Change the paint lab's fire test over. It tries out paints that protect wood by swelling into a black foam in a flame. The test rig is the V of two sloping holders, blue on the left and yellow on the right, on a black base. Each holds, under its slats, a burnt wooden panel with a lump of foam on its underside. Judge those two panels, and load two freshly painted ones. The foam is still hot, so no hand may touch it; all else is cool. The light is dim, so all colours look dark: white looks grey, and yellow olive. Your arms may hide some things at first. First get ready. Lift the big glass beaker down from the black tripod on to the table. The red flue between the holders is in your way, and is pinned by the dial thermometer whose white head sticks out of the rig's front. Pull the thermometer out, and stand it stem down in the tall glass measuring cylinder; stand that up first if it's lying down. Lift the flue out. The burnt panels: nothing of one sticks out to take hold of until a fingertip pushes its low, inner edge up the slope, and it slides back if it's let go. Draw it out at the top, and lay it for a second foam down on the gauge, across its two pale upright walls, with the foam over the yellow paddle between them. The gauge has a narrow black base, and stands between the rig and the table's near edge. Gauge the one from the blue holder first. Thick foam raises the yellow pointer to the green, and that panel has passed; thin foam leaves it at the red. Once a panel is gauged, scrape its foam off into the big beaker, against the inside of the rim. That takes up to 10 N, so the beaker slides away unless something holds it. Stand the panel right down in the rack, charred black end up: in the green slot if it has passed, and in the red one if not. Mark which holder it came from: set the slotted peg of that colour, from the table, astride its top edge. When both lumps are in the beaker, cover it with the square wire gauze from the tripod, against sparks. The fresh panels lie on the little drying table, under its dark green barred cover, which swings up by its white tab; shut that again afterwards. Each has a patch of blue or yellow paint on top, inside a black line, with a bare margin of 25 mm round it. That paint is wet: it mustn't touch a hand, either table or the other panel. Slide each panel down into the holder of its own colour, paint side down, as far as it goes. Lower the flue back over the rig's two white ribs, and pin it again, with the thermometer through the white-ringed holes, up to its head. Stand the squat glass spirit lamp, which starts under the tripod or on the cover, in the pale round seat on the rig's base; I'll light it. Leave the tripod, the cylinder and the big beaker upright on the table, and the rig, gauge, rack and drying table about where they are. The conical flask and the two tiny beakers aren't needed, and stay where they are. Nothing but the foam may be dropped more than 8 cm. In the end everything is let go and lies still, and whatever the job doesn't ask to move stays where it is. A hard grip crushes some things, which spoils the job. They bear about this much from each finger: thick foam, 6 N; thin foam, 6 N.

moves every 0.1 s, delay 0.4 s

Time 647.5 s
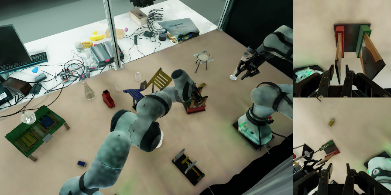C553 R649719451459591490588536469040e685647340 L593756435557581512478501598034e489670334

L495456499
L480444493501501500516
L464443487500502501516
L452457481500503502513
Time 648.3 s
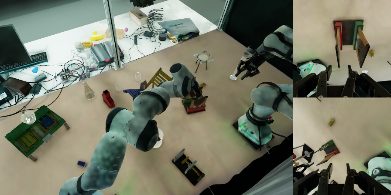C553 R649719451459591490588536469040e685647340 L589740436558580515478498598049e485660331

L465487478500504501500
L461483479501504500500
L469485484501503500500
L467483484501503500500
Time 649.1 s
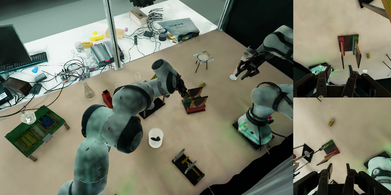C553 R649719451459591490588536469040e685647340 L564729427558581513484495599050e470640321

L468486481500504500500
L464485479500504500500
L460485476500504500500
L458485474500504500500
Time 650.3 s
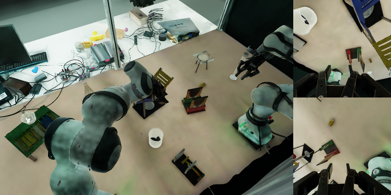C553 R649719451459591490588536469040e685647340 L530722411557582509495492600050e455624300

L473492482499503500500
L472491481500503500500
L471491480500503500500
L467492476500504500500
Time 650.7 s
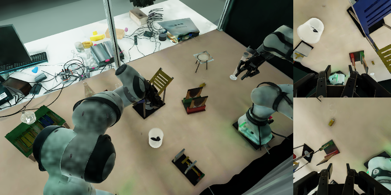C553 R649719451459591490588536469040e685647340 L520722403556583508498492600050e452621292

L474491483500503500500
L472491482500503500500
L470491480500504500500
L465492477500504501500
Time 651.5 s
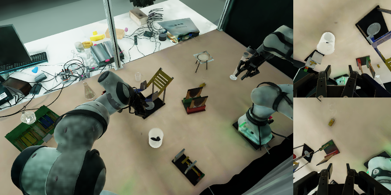C553 R649719451459591490588536469040e685647340 L501723390555583504503493600050e447619279

L469491484501503502500
L468491483501504502500
L467491481501504502500
L462491478500505502500
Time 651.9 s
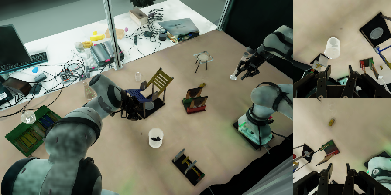C553 R649719451459591490588536469040e685647340 L492723384555584502506493600050e446619272

L469491484500504502500
L467491483500503502500
L466491482500504503500
L461491479500504503500
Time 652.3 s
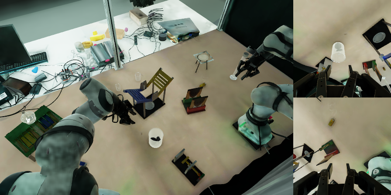C553 R649719451459591490588536469040e685647340 L483723377554584501509493599050e444619265

L468490485500503502500
L467490484501503502500
L464491482500504502500
L459491479500504503500
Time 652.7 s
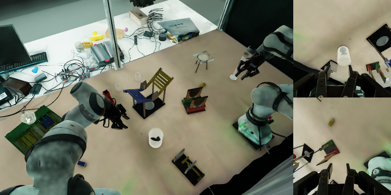C553 R649719451459591490588536469040e685647340 L473724370553585499512493599050e444620259

L466491485500503502500
L465492485500503502500
L463494483500503503500
L458496481500504503500
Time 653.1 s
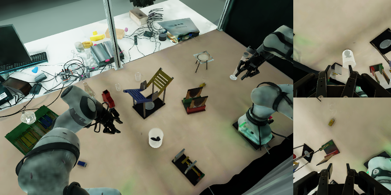C553 R649719451459591490588536469040e685647340 L464724364552585498515493599050e444621254

L454499481500504503500
L452502482500504503500
L454504484500503503500
L455509486499503503500
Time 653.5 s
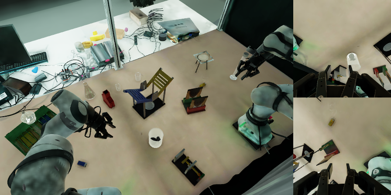C553 R649719451459591490588536469040e685647340 L455725357551586497517494598050e444622250

L455513488499503503500
L455515490498504503500
L454520494498503503500
L453525497498503503500
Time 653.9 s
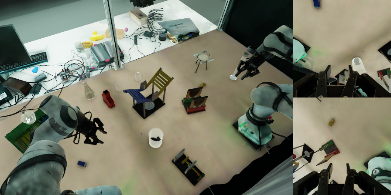C553 R649719451459591490588536469040e685647340 L443728351550587496521493598050e445622248

L452530500498503504500
L451533502497503504500
L450535503497503504500
L449536503497503504500
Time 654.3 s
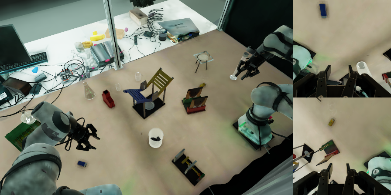C553 R649719451459591490588536469040e685647340 L434734345549587494524493597050e444622250

L457526505497502504500
L456526506497502504500
L453526507497503505500
L448530506497503505500
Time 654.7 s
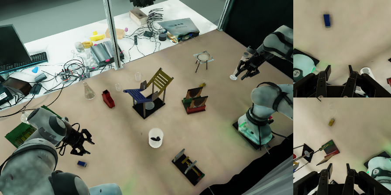C553 R649719451459591490588536469040e685647340 L425744343548587492526494596050e442620258

L454523507497502504500
L452526506497502504500
L450528506497503504500
L449531506497503504500
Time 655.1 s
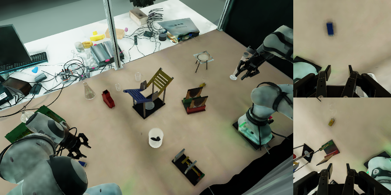C553 R649719451459591490588536469040e685647340 L418752341547588491528495596050e438619267

L454526507497502504500
L457524508497502504500
L461521510498501503500
L463518511499501503500
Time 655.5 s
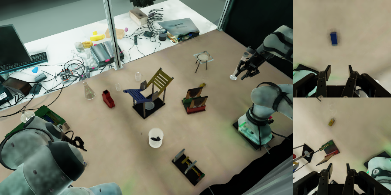C553 R649719451459591490588536469040e685647340 L410760340546588489530496595050e435619276

L465516511499501503500
L467514511499500503500
L470512511
L471510511
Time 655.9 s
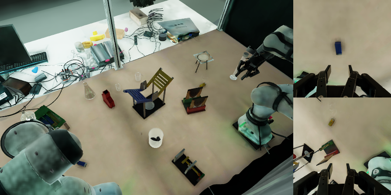C553 R649719451459591490588536469040e685647340 L403767338544589487533498595050e432621285

L472509511499500502500
L472509511
L472509511
L474507511499500503500
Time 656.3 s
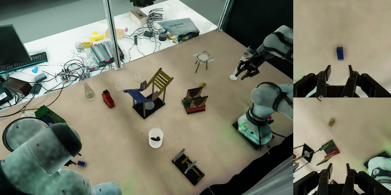C553 R649719451459591490588536469040e685647340 L400771338543589486533499594050e430622290

L476505511499500503500
L478503512
L479502512
L480501512
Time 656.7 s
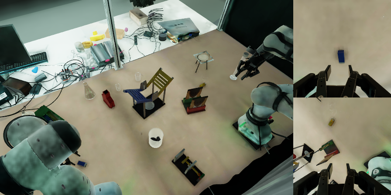C553 R649719451459591490588536469040e685647340 L398773337543589486533499594050e428623293

L482501511
L487501508
L492500505
L498500503
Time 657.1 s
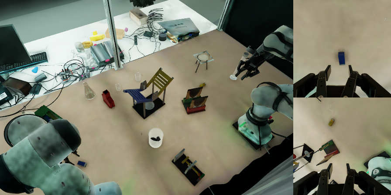C553 R649719451459591490588536469040e685647340 L396774338543589485533499594050e428624295

L501499501
L503498500
L504497500
L503497499
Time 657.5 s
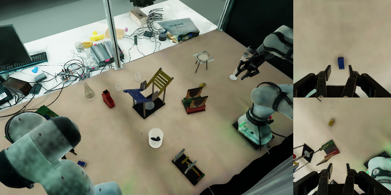C553 R649719451459591490588536469040e685647340 L391775340541590485533501594050e427625297

L503497499
L503497499
L503497499
L503497499
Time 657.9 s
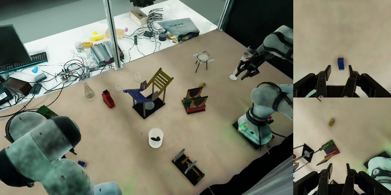C553 R649719451459591490588536469040e685647340 L391775341541590485534501594050e427625298

L502498500
L502498500
L501498500
L501499499
hold
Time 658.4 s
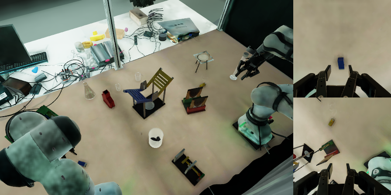C553 R649719451459591490588536469040e685647340 L391775340541590485534501594050e427625298

L501500498
L501500498
L501501499
hold
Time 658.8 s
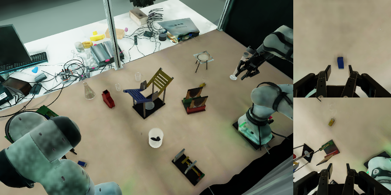C553 R649719451459591490588536469040e685647340 L392774341541590485533500594050e427625298

hold
hold
hold
L502506498500497500500
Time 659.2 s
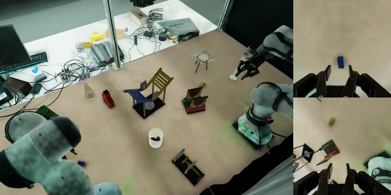C553 R649719451459591490588536469040e685647340 L392774340541590485533500594050e427625297

L504511496500494500500
L507520495500495501500
L507525495500496501500
L507527496
L504523498
L502522500
L501521501
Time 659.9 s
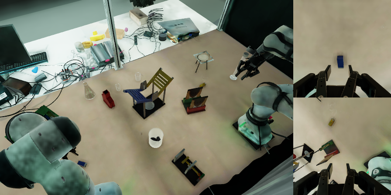C553 R649719451459591490588536469040e685647340 L394776339543589487530499595050e427625298

L500520501
L500520500
L500519500
L500519500
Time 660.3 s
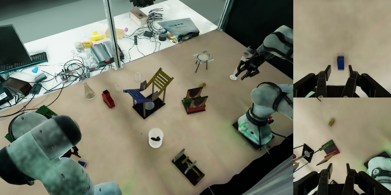C553 R649719451459591490588536469040e685647340 L397780338544589488528499596050e426626300

L501518500
L500516501
L498513501
L497511501
